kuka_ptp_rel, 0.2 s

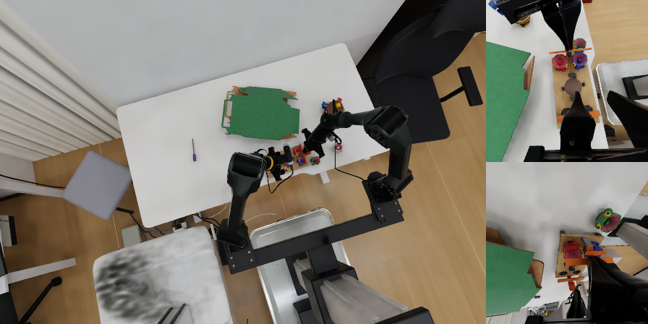R joints 25 123 -55 41 35 69, 241 -105 90, -20 29 -94, -97 -19 15, 0. L joints -34 123 -43 77 -30 -19, 211 17 103, -6 -59 -81, -100 9 1, 47. Camera 42 257 1255, 20 -6 -98, -29 -96 0

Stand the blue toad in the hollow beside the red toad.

R: PTP_REL {A1 5.43, A2 1.89, A3 -5.35, A4 -13.01, A5 2.88, A6 18.02}
L: GRIP(45.9)
